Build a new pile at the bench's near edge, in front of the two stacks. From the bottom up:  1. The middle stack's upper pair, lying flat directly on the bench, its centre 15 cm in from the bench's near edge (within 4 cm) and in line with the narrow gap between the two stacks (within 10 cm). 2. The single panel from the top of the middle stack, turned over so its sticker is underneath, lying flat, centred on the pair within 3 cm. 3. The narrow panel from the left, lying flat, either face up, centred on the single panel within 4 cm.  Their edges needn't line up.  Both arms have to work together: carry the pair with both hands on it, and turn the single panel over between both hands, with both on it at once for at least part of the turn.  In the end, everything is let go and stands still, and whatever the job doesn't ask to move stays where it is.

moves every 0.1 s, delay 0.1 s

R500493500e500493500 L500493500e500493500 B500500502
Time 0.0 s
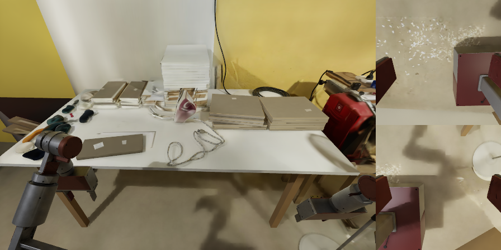C535 R610663331501597525600499500084e626648260 L394658353498600501600502499084e388636292 E500536

R500483501e500485501 L499487500e499486500
R500479501e500481501 L499482500e499482500
R499480501e500482501 L500482501e500481500
R499481501e500482501 L500483501e500482500
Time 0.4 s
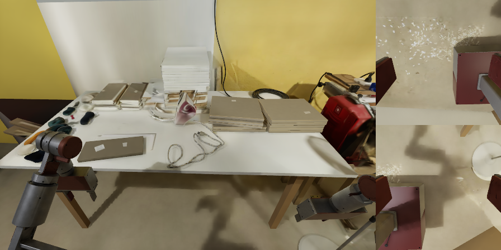C535 R608666335501597525600499501084e624652263 L391662354498600501600502500084e386640293 E500536

R500480501e500482501 L500482500e500482500
R500480500e500482501 L500482500e500482500
R500480500e500482500 L499482500e499482500
R500481501e500482500 L499483500e499482500
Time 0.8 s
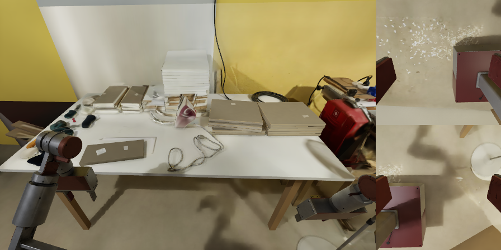C535 R612668337501597525600499501084e628654266 L395663356498600501600502500084e390641295 E500536

R500481501e500481501 L500483500e500482500
R500480500e500481501 L500482500e500482500
R499480500e500481501 L500482500e500481500
R499480501e500481501 L500483501e499481500
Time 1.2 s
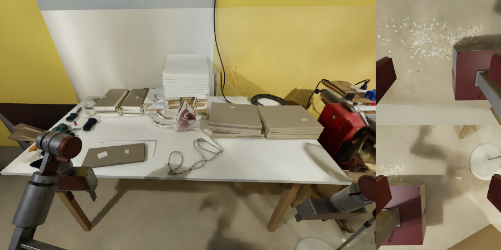C536 R604669337501597525600499501084e620655265 L388664355498600501600502500084e382642295 E500536

R500480501e500482501 L500483501e499482500
R500481501e500482501 L499482500e500482500
R500481501e500482500 L499482500e500482500
R500480500e500482501 L500482500e500482500
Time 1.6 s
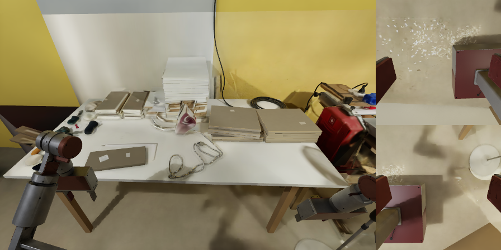C535 R609666335501597525600499501084e626651263 L393661353498600501600502501084e387639293 E500536

R500480500e500482501 L500482500e500482500
R500480501e500481501 L500483500e499482500
R500480501e500481500 L500483500e499481500
R499483500e500484500 L499484501e500483500
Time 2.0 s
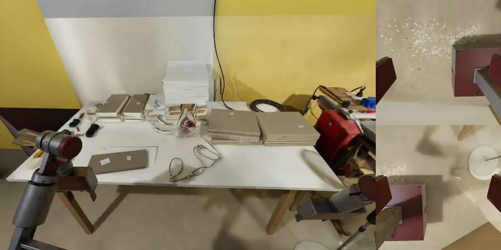C536 R608667333501597525600499501084e624653261 L392662352498600501600502500084e386641292 E500536

R499490500e500491501 L499491501e500491500
R500496501e500495499 Le500496498
R500497501e499496497 Le500497497
R500498501e499496497 Le500497497
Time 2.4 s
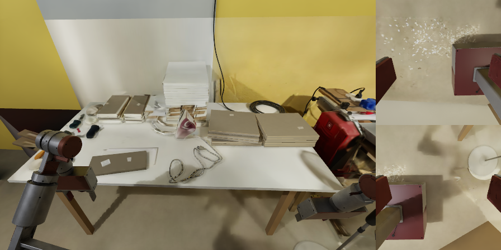C536 R607668332501597525600499501084e623654261 L391663352498600500600502500084e385642292 E500536

Re499496496 Le500497497
Re499496496
Re499496496
Re499496496
Re499496496
E500572
E500572
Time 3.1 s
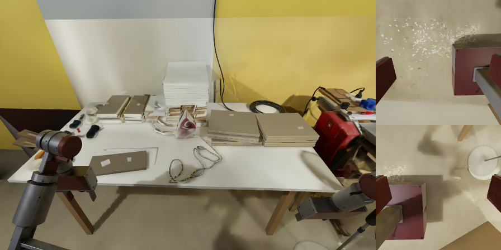C536 R607667332501597525600499501084e623654261 L391663352498600500600502499084e385641292 E500537

E500530
hold
hold
B504497499
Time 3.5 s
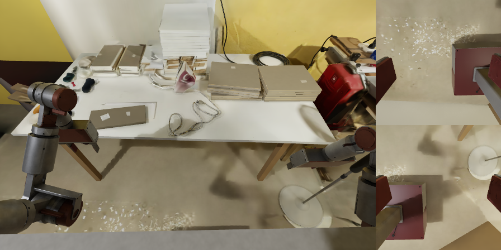C550 R606664333501597525600499501084e623651263 L390660352498600500600502500084e384638292 E500550

B508495499
B512492499
B515490499
B516489500
B517489500
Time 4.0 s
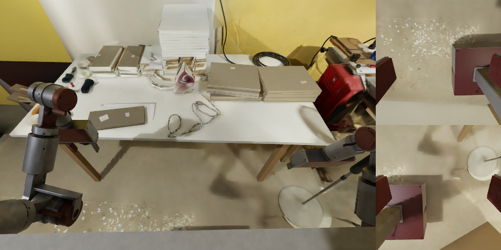C550 R606664334501597525600499501084e623651263 L390660352498600500600502500084e384638293 E500550

B517488500
B517488500
B517488499
B517489499
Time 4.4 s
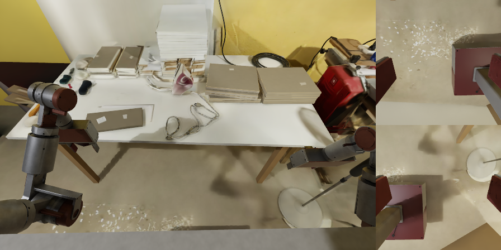C551 R612668330501597525600499502084e629654260 L395664348498600500600502501084e390642288 E500550

B517489499
B517489500
B517489500
B517488500
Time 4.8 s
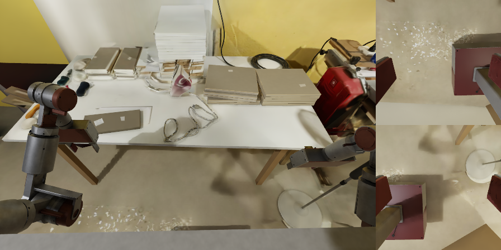C550 R608664334501597525600499501084e625650263 L392659353498600500600502500084e387638293 E500550

B516488499
B516488499
B516489500
B517489499
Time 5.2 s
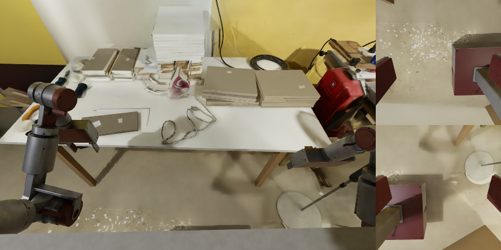C550 R610664335501597525600499502084e627650264 L394660352498600500600502501084e389638293 E500550

B517489499
B517489499
B517489499
B517489500
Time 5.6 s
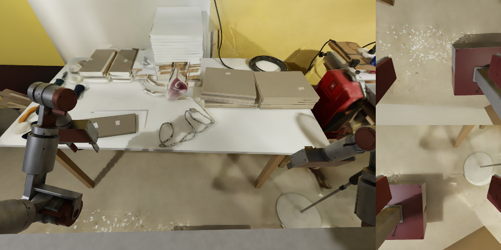C550 R610664334501597525600499502084e627650263 L393660350498600500600502501084e388638291 E500550

B517489500
B517488499
B516488499
B516488499
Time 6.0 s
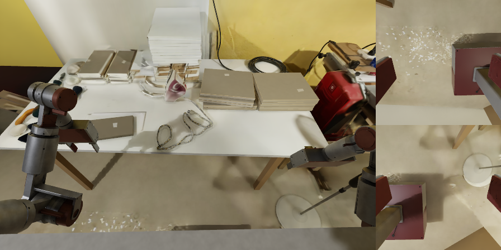C550 R612661330501597525600499501084e629647260 L396657349498600500600502500084e390635289 E500550

B516489499
B517489499
B517489499
B517489499
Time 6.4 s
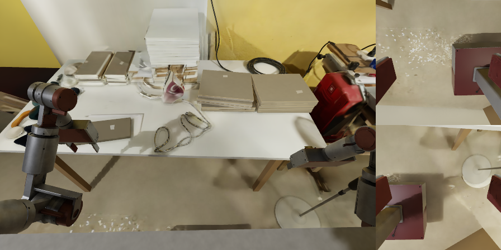C550 R608664332501597525600499501084e625651262 L392660351498600500600502500084e386638291 E500550

B517488499
B517488499
B517488500
B517489500
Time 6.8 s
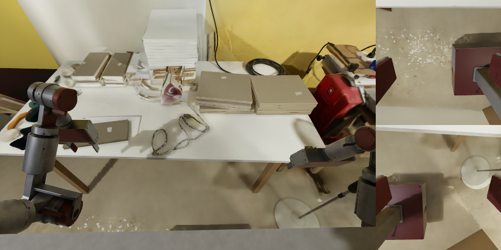C548 R609661337501597525600499502084e625647267 L392657355498600500600502500084e387635296 E500550

B517489499
B516489499
B516489499
B516488499
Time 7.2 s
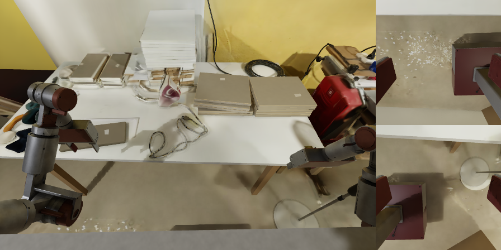C549 R611668334501597525600499502084e628654264 L395664352498600500600502501084e390642292 E500550

B517489500
B517488500
B517489499
B517488499
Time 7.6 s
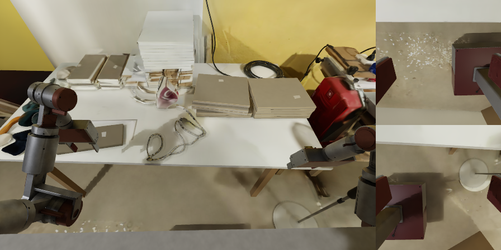C550 R608663334501597525600499502084e625650263 L392659352498600500600502500084e386637292 E500550

B517489499
B517489499
B517489499
B516489499
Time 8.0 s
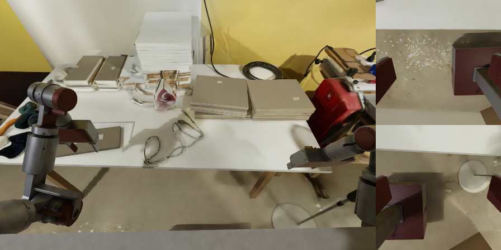C550 R610662332501597525600499501084e626649261 L394658352498600500600502499084e388636292 E500550

B516488499
B516488499
B517488500
B517489500
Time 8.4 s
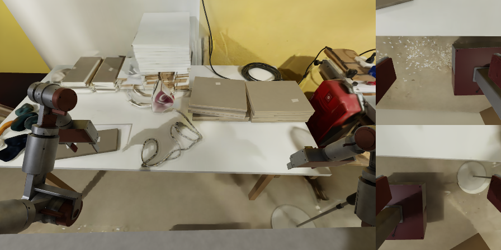C550 R606663334501597525600499502084e623649263 L390658351498600500600502501084e384637291 E500550

B517489499
B517489499
B517489499
B517488499
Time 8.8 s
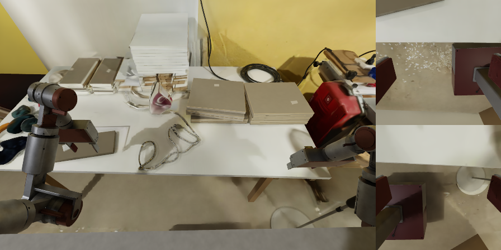C549 R611664334501597525600499502084e628651263 L394660351498600500600502501084e389638291 E500550

B517488499
B517488499
B517489499
B516489499
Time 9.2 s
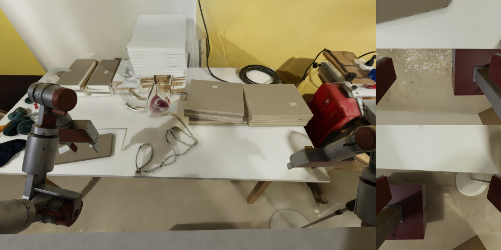C550 R610667331501597525600499501084e626653260 L394662350498600500600502500084e388641290 E500550

B516489500
B516489500
B517489499
B517489499
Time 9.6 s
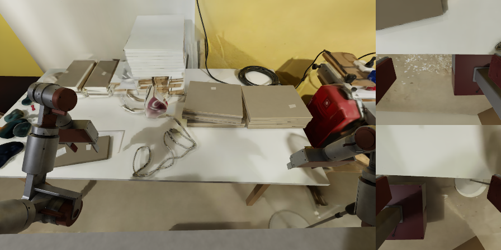C551 R603663334501597525600499502084e620650263 L387659350498600500600502501084e381638290 E500550

B517488499
B517488499
B517488499
B517489499
